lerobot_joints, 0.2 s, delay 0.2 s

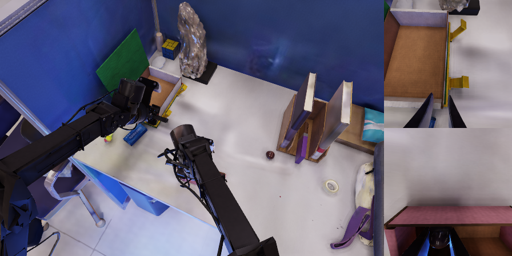R joints 35 140 125 -66 7 39, 426 -21 17, 16 -1 -99, -6 -100 0, 24. L joints -12 128 107 -23 -5 -2, 586 163 88, 68 -12 -72, -17 -99 0, 21. Camera 166 -77 747, 50 13 -86, 24 -97 0
{"right_j1.pos": 34.6, "right_j2.pos": 140.4, "right_j3.pos": 125.3, "right_j4.pos": -65.7, "right_j5.pos": 7.5, "right_j6.pos": 38.8, "right_grip.pos": 27, "left_j1.pos": -11.8, "left_j2.pos": 127.6, "left_j3.pos": 107.2, "left_j4.pos": -23.2, "left_j5.pos": -5.3, "left_j6.pos": -2.4, "left_grip.pos": 24}

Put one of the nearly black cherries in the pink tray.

{"right_j1.pos": 34.6, "right_j2.pos": 140.0, "right_j3.pos": 125.4, "right_j4.pos": -65.7, "right_j5.pos": 7.7, "right_j6.pos": 38.8, "right_grip.pos": 26, "left_j1.pos": -11.8, "left_j2.pos": 127.6, "left_j3.pos": 107.2, "left_j4.pos": -23.2, "left_j5.pos": -5.3, "left_j6.pos": -2.4, "left_grip.pos": 25}
